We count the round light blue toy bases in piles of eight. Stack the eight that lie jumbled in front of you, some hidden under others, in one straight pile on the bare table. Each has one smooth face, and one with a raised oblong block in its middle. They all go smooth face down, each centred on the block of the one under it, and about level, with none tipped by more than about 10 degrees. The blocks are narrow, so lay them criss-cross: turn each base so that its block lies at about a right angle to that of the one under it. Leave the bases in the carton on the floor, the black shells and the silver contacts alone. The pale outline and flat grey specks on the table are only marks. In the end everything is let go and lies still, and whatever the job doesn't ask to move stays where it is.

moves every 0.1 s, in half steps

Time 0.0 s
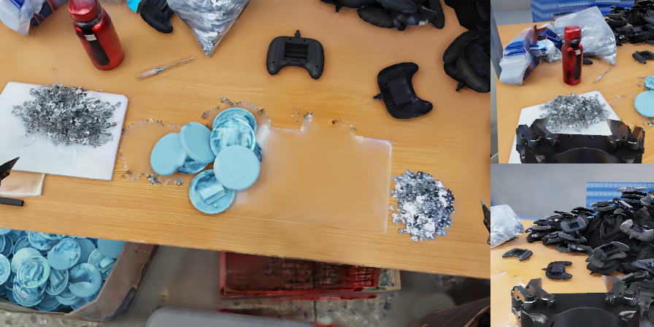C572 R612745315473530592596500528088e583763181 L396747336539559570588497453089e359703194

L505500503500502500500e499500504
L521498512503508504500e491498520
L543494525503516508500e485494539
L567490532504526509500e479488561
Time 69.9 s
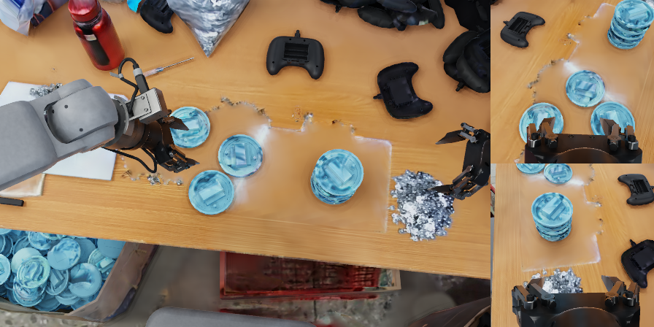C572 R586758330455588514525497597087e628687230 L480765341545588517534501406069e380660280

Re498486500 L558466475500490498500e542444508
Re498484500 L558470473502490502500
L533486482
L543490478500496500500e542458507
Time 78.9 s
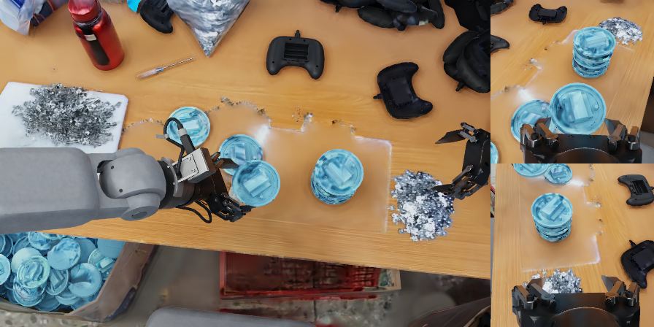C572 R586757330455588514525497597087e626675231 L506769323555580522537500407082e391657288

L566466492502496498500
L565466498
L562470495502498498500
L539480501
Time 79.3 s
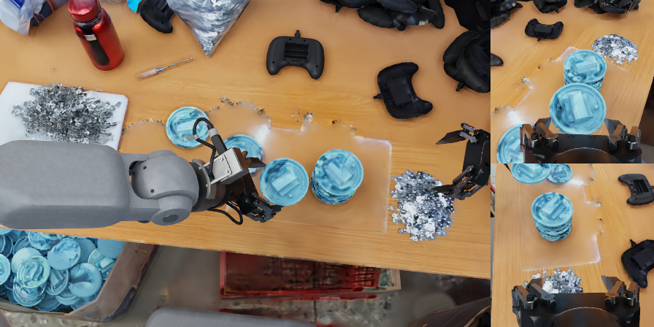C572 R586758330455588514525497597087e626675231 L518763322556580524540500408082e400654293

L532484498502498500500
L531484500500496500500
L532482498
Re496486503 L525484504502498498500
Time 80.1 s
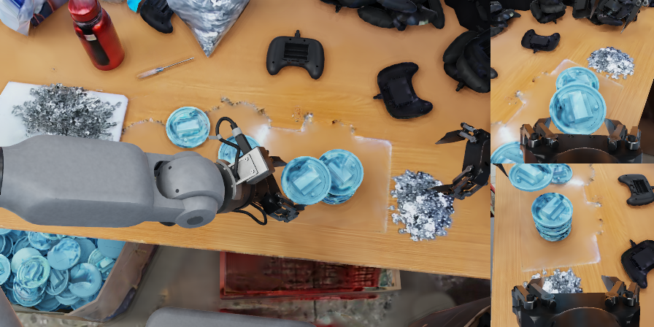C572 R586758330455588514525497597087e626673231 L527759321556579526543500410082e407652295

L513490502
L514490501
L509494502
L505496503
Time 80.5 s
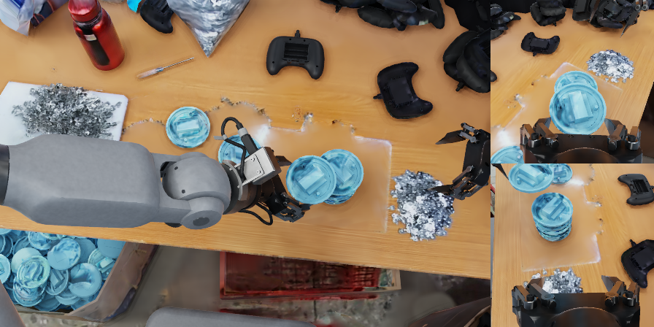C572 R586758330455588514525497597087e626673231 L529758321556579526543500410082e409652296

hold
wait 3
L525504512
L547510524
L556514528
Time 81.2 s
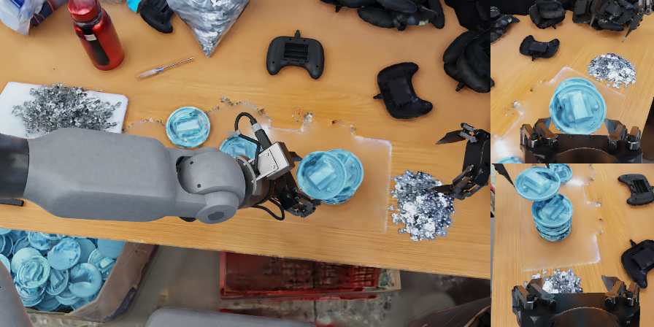C572 R586758330455588514525497597087e626673231 L535759324555579527543500410082e415652299

L554514529498500500500
L540514519
L527514515
L513518506
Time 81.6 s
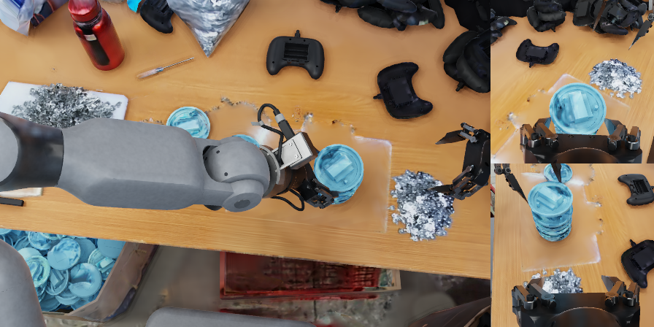C572 R586758330455588514525497597087e626673231 L542762328555579526543500410082e422655302

L506520501
L500514500
L498508500e495514505
L498502502500500502514e495512505
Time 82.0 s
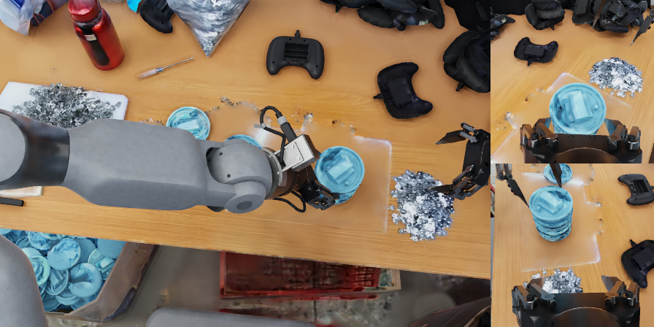C572 R586758330455588514525497597087e626673231 L542764328555580526543500410082e423657303

L500500500500500500507
L500498502500500500505
hold
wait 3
L487490494
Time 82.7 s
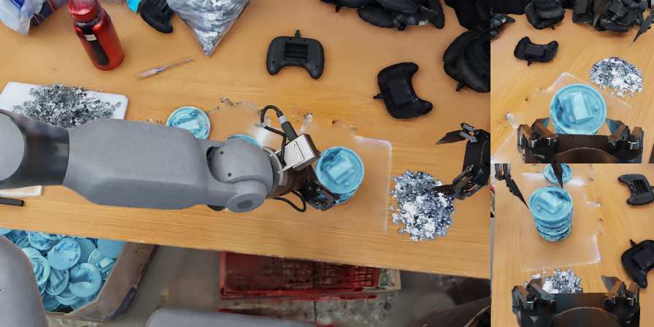C572 R586758330455588514525497597087e626673231 L542764328555580526543500410087e422657303

L475480488
L456480494
L443484500
L433494510500500502500
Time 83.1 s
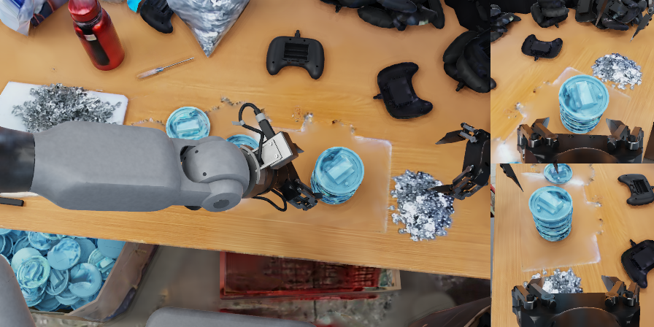C572 R586758330455588514525497597087e626673231 L533760327555580526543500410087e413655299

L431498513499500504500
L447500512e469482475
L450504517e475482476
L439510521501502504500
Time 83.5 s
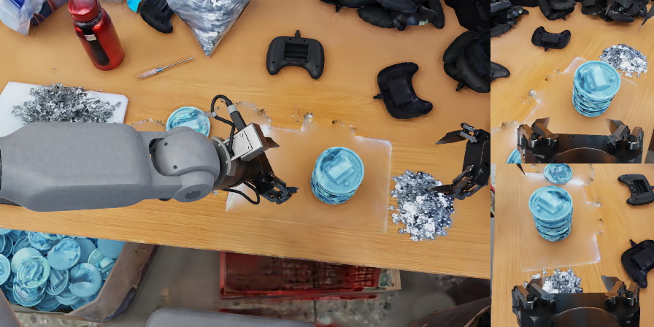C572 R586758330455588514525497597087e626673231 L521761330553581525542500409087e405652294

L429516525499500506500
L432514527
L432514529499500504500
L430514529e478486478
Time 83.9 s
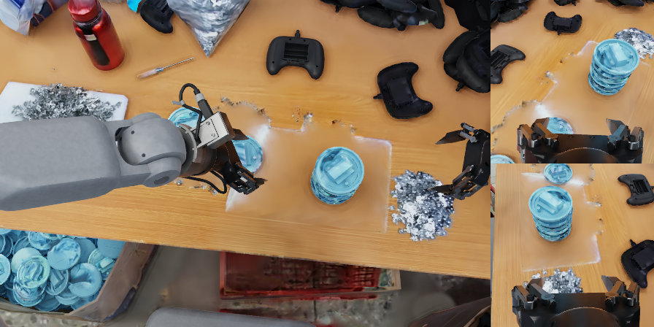C572 R586758330455588514525497597087e626673231 L507764335551583523541500409087e397653290

L457508520e495480485
L453510521499498504500
L443512523
L431514533501498504500
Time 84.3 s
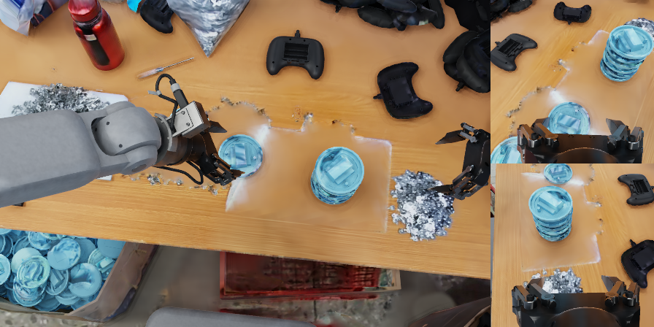C572 R586758330455588514525497597087e626673231 L497766339550584523541500409087e394651287

L455510521
L457508518499500504500e496490491
L445510522e494488487
L431514533501500506500
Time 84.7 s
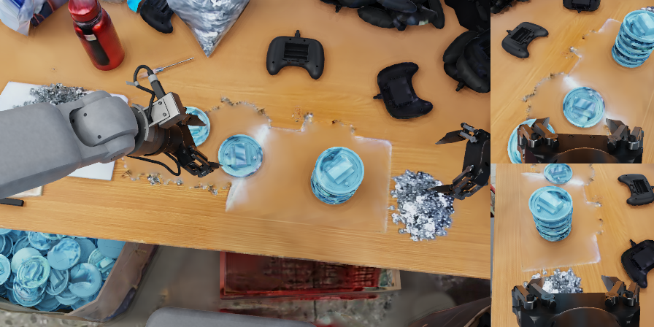C572 R586758330455588514525497597087e626673231 L486768343548585522540501409087e391651284

L453510521
L457508520
L445510522498500502500
L434514528
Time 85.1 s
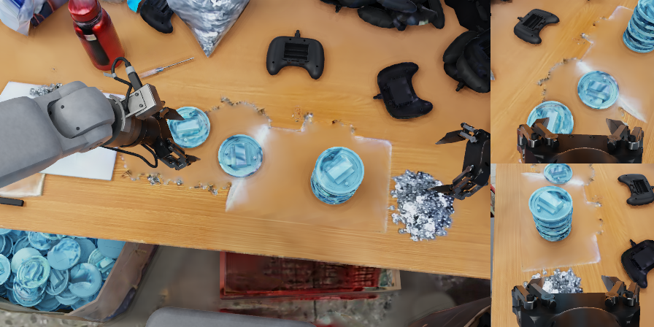C572 R586758330455588514525497597087e626673231 L476771347546586521540501408087e388651282

L455508522501498504500
L462508517
L466506512498502502500
L466506514
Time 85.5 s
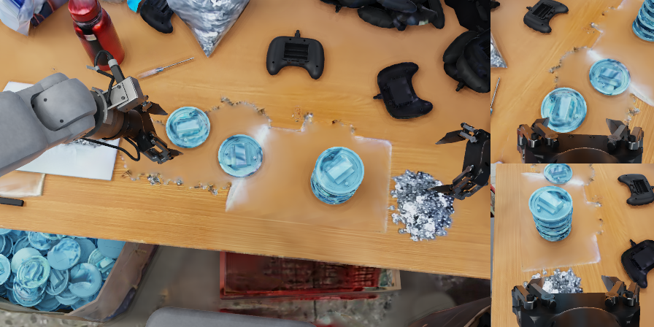C572 R586758330455588514525497597087e626673231 L468772350545587520540501408087e387652281

L474504515
L477506510
L481506508
L483506505
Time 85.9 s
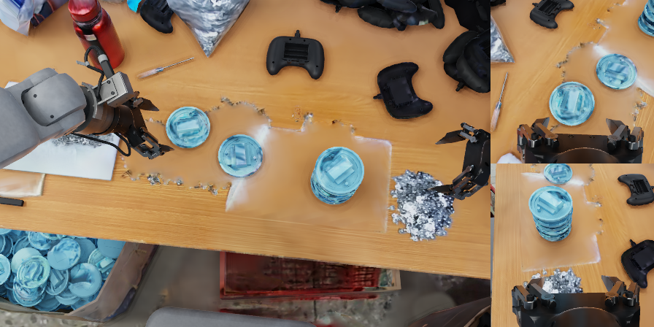C572 R586758330455588514525497597087e626673231 L464773353544587521540501408087e386653281

L485504505500500502500
L485504505e504496501
L487504505
L491502504
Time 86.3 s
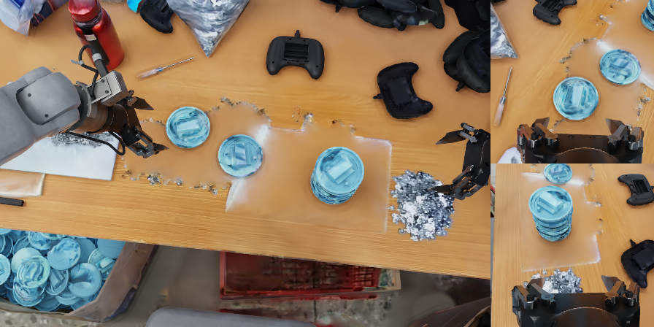C572 R586758330455588514525497597087e626673231 L462774353544587521540501409087e386653281

L496500503
hold
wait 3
L513520504498496502500
L524540508498490502500
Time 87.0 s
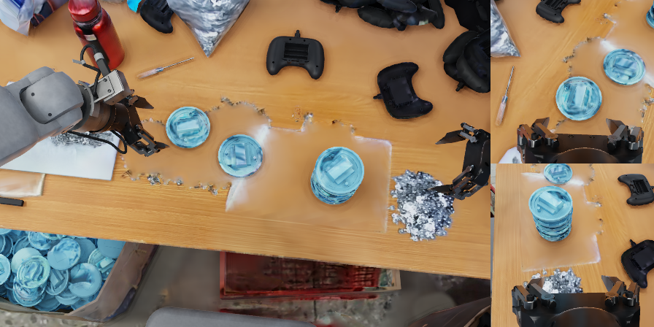C572 R586758330455588514525497597087e626673231 L462775354543588522542502409087e387653282

L531548504498490502500
L529546503496492503500
L527534503498494502500
L522526508
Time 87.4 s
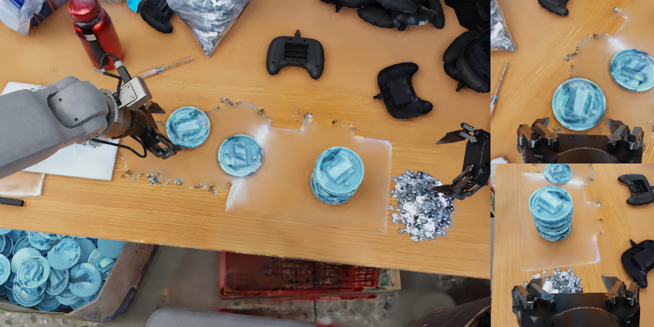C572 R586758330455588514525497597087e626673231 L468784356540589524548502412087e392657289

L519520505
L516516507
L509508504
Re496490503 L504504501
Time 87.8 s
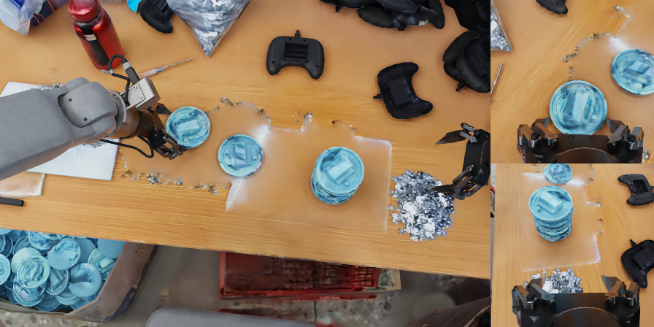C572 R586758330455588514525497597087e625673231 L470787357539589524548502412087e394658291

Re496490503 L504500501500500498494
L504500499500500498494
L502500500500500500488
L502500500500500500488
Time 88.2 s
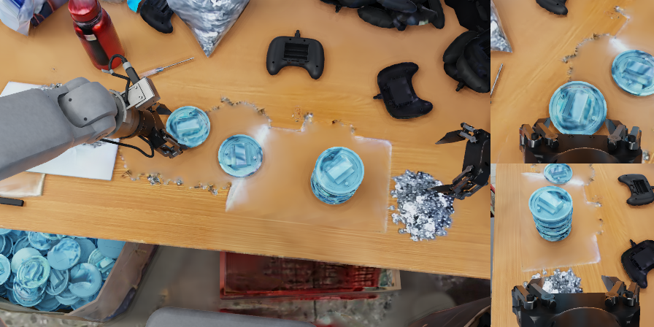C572 R586758330455588514525497597087e625672232 L470787357540589524548502412083e394659291

L502500500500500500488
L502500500500500500494
L500500500500500500494
L511484496500504500494
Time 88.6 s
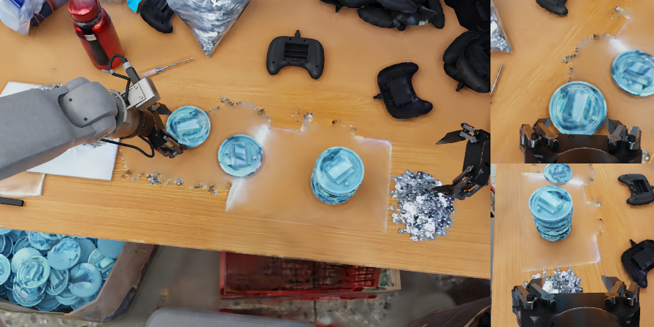C572 R586758330455588514525497597087e625672231 L470787357540589524548502412083e394659291

L521468492500510500504
L543456490500520498500
L555458488500524498500
L538472497502516500500
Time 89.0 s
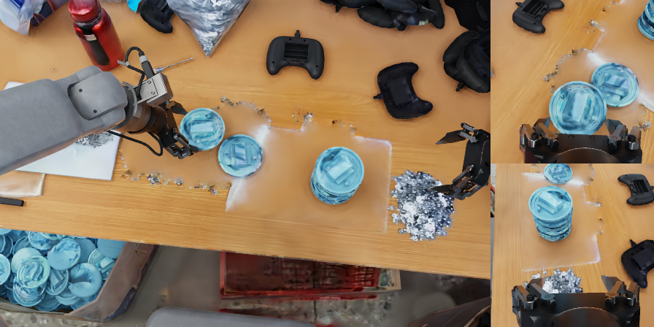C572 R586758330455588514525497597087e625672232 L479780354543589517536500407083e398655292

L540474497502518500500
L553470488500526500500
L553468490502524500500
L551470493504524497500
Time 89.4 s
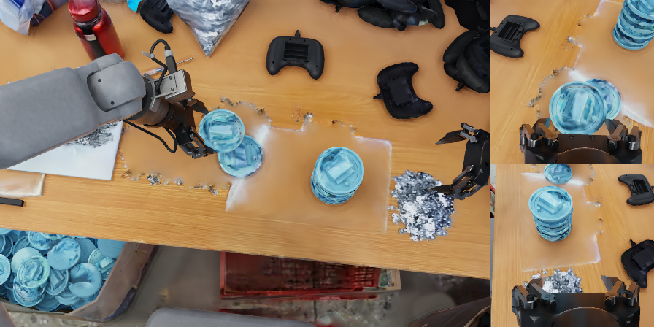C572 R586758330455588514525497597087e625671232 L488775351546588509520500402083e404652294

L557470488502526498500
Re496488503 L557470489500524500500
Re496486503 L557470489502526500500
L559468489502528498500e533498514
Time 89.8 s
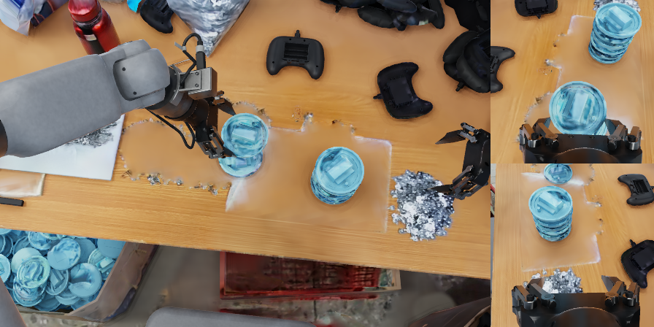C572 R586758330455588514525497597087e625670232 L500769347548588500501500400083e411651296

L555472488500524498500e531502513
L555472490502524498500
L561470487502528500500
L555472490502526500500
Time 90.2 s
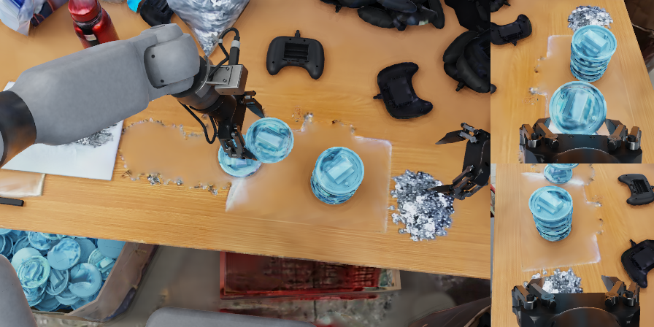C572 R586758330455588514525497597087e625670232 L511763343548587491481500402083e419650299

L557472489502526498500
L555472488500524498500
L553474490500522498500e532516517
L532484498502514500500e510518512
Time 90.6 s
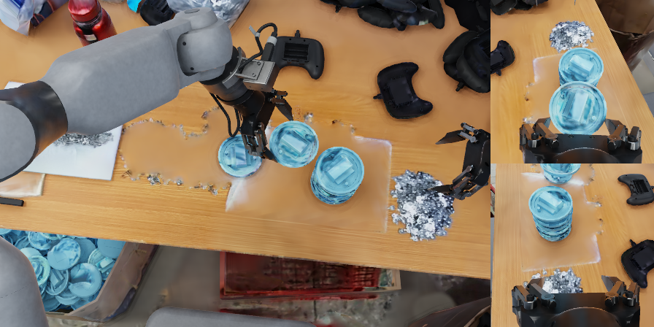C572 R586758330455588514525497597087e625670232 L521758341546587483465500406083e426652301

L526488497502510498500
Re496488503 L527486493500512498500
Re496488503 L528486495500512500500
L522488498502510500500
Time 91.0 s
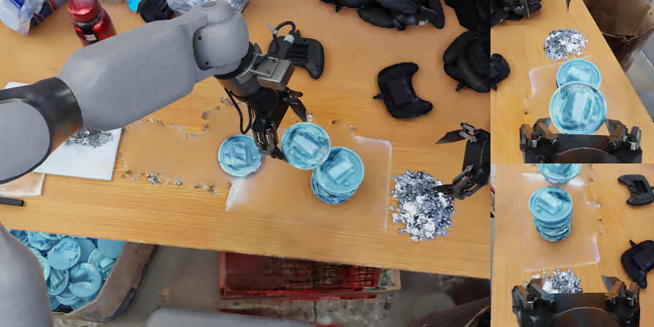C572 R586757330455588514525497597087e624669232 L526756339545587479458500409083e430653303

L518490499502508500500e502520510
L514494499500506500500e496524513
L516492497498506498500
L512492500
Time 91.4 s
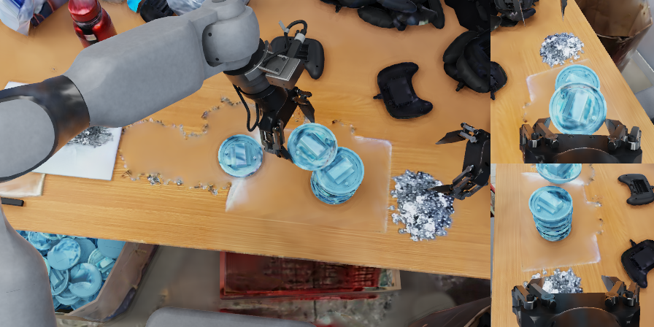C572 R586758330455588514525497597087e624669232 L529754338544587477454500411083e430656304

L514492499502506500500
L510494498e499516506
L506496501e493516507
L504498499
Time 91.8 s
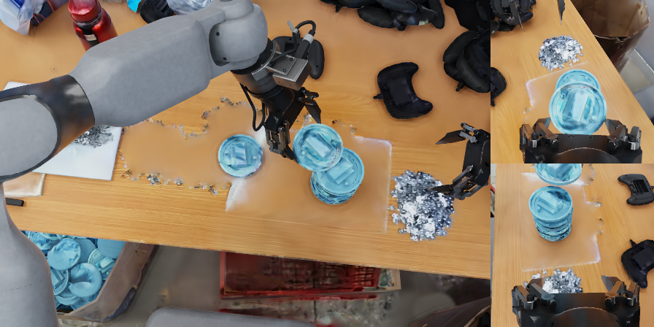C572 R586758330455588514525497597087e624668232 L531753338544587476451500413083e431658305

hold
L496500503
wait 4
L520506488
L542512476500502502500
L553516466
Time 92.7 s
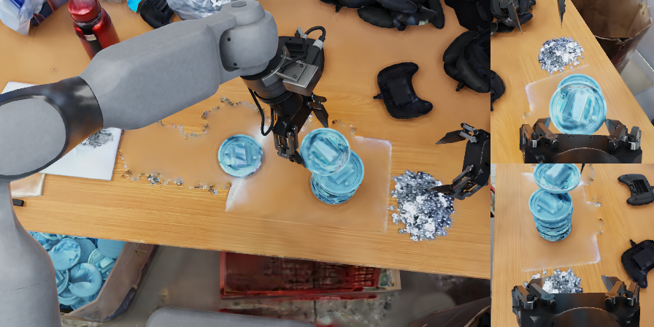C572 R586758330455588514525497597087e624668232 L536755335543587476451500413083e434659306

L549516469502502502500e522522510
L531516480e506526511
L523514482
L511516494
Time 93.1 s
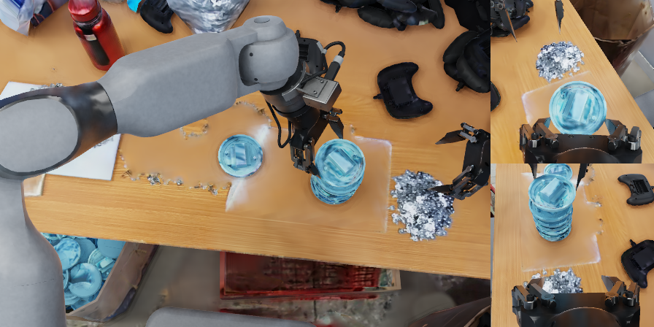C572 R586758330455588514525497597087e624668232 L541758332542588477451501413083e436662307

L505516495
L502510498e495518507
L502504498e495516505
L504500497498500498514
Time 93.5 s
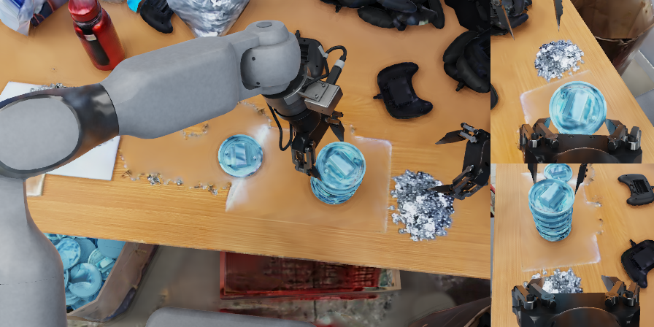C572 R586758330455588514525497597087e624668232 L542760332542588477451501413083e436665308

L502500500500502500506
L500500500500500500505
hold
hold
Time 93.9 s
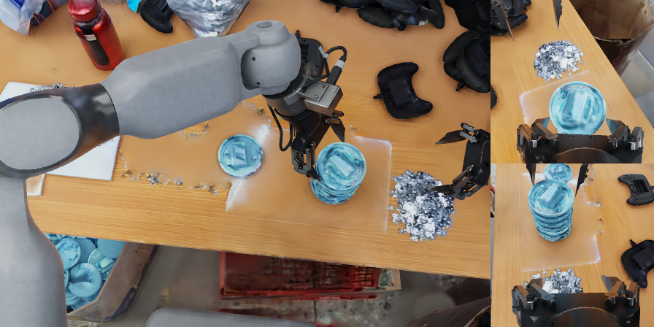C572 R586758330455588514525497597087e624668232 L542760331542588477451501413087e436665308

hold
hold
L489490508
L476480515
L465480521502494500500
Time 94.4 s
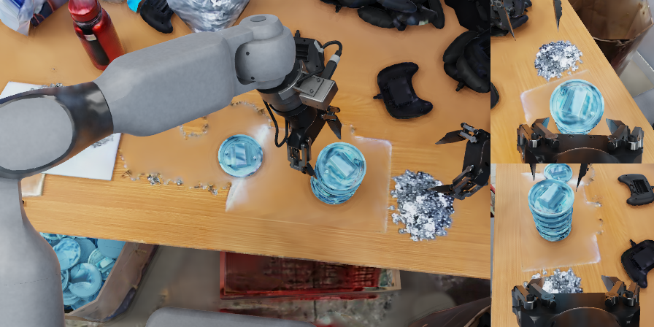C572 R586758330455588514525497597087e624668232 L539757333543587477451501413087e433664308

L457486518502488500500
L451496511498482500500e440506493
L449502507498480502500e435510492
L449512501500474500500
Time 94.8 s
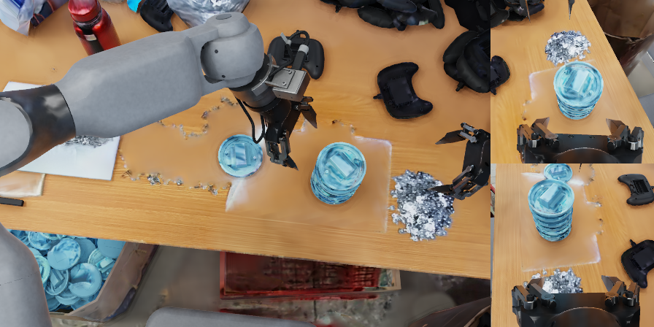C572 R586758330455588514525497597087e624668232 L529757337545588484465501406087e421664306

L449520497500470500500
L444524492498468500500
L444528492498466500500e440488472
L441530490498466500500e448482471
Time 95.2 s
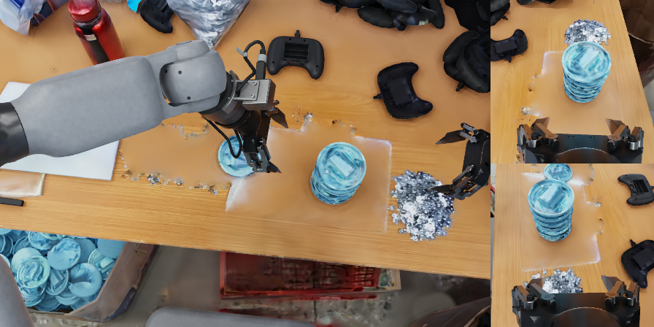C572 R586758330455588514525497597087e624668232 L519761337549587496490501401087e408664301

L438532493498466502500
L440530493498466500500
L441530490498466500500e458488471
L441532489498466500500e468478469
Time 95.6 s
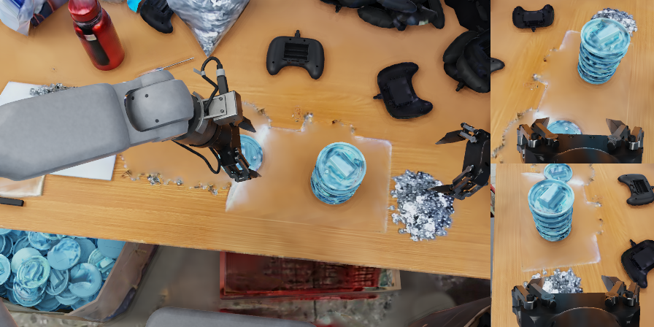C572 R586758330455588514525497597087e624668232 L507766338548587509517500401087e397663296

L438530493498468502500
L444528494498470502500
L456524494498474502500e484482481
L466520490498480500500e501470484
